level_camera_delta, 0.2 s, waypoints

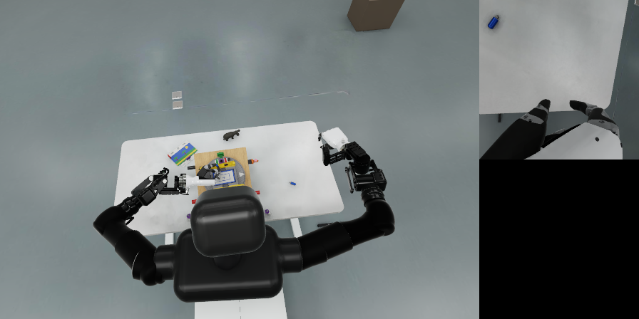R 363 976 628, -25 93 27, -23 -33 92, 25, tips -3 143 198, -3 171 212, -20 118 166, -41 123 160, -62 131 156. L -114 988 522, 52 14 84, 76 36 -53, 9, tips 14 125 199, 15 156 214, 27 115 170, 49 119 164, 70 124 158. Camera 1151, -1 87 49, 100 1 0

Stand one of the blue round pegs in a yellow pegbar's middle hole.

R500500500500500500505t500500500i500499500m500500500 L499500502501500501491t500500500i500500500r500500500
